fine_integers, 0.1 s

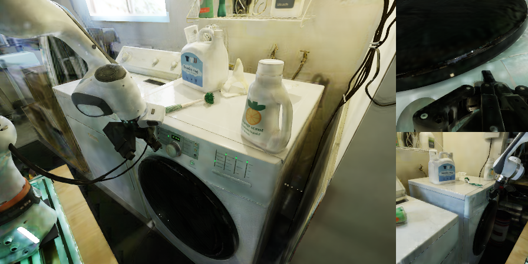R 415 -46 -99, 29 17 -94, 3 98 18, 0. Camera 162 -583 352, 55 62 -56, 74 -68 -3
41499,-4641,-9872,778,28358,2555,0

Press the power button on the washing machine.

42816,-4930,-9767,673,28281,2442,0
